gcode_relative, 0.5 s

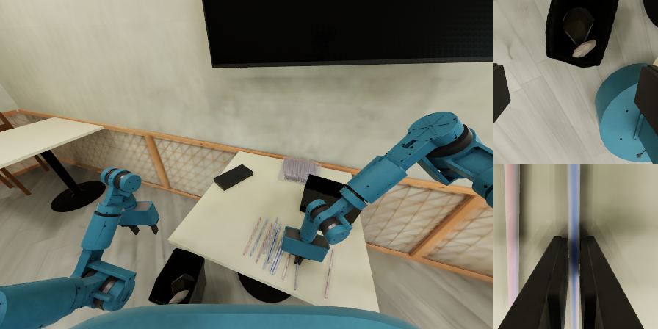R 371 -194 13, 0 0 -100, -30 -95 0, 6. L 466 424 52, 1 0 -100, 2 -100 0, 72. Base. Camera 57 0 684, 82 1 -58, 1 -100 0

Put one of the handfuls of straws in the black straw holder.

T1 G91 G1 X-1.9 Y0.5 Z56.3 A-0.3 B0.3 C7.8 S3.7
